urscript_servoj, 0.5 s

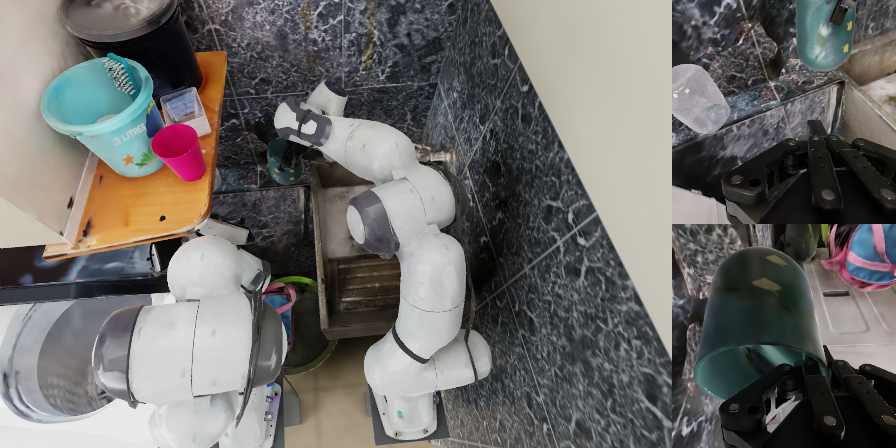R joints 4 30 16 -96 30 130 -91, 644 83 383, -2 52 -85, -100 3 4, 10. L joints 49 -20 -52 -166 -152 139 -19, 461 212 363, 86 -19 -48, -31 -93 -20, 1. Camera -83 -37 1313, 47 -3 -88, -9 -100 -1
servoj([0.0617, 0.5300, 0.2792, -1.6811, 0.5255, 2.2673, -1.5850]) # right
rq_move(226) # right
servoj([0.8623, -0.3525, -0.8994, -2.8954, -2.6444, 2.4255, -0.3287]) # left
rq_move(253) # left

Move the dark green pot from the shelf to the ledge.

servoj([0.1771, 0.8498, 0.2480, -1.2890, 0.4171, 2.2077, -1.4730]) # right
rq_move(254) # right
rq_move(255) # left
